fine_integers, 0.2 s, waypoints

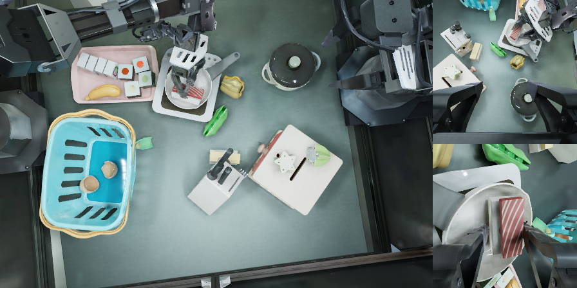R -44 -11 65, 59 -29 -75, 67 -35 66, 39. L 4 249 290, 1 -64 -77, -100 -2 0, 62. Camera 143 36 774, -6 1 -100, 13 99 0
-4377,-1078,6458,21236,12981,4918,3922,360,24850,28997,18338,-18043,6650,6216

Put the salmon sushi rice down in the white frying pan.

-4218,-1418,6598,21296,13037,4881,4428,352,24862,29023,18309,-18092,6615,6300
